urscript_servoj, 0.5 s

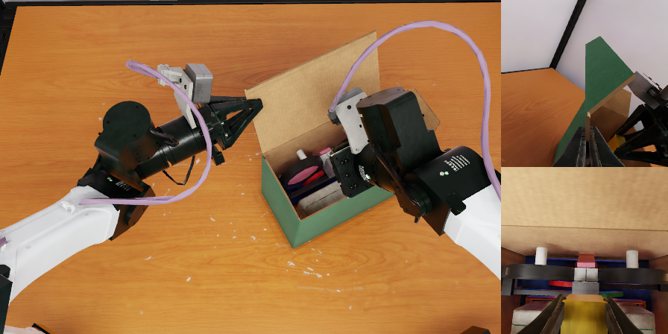R joints 29 76 61 -39 0 1, 307 -136 172, 52 28 -80, 47 -88 0, 26. L joints -29 89 45 45 33 -28, 348 1 247, 47 -88 0, -78 -42 46, 2. Camera -7 -6 850, 40 2 -92, 0 -100 -2
servoj([0.4983, 1.3229, 1.0609, -0.6763, 0.0072, 0.0124]) # right
rq_move(184) # right
servoj([-0.5129, 1.5618, 0.7857, 0.7842, 0.5687, -0.4836]) # left
rq_move(248) # left

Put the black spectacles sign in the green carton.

servoj([0.5041, 1.3670, 0.9937, -0.5986, 0.0102, 0.0071]) # right
rq_move(255) # right
rq_move(255) # left
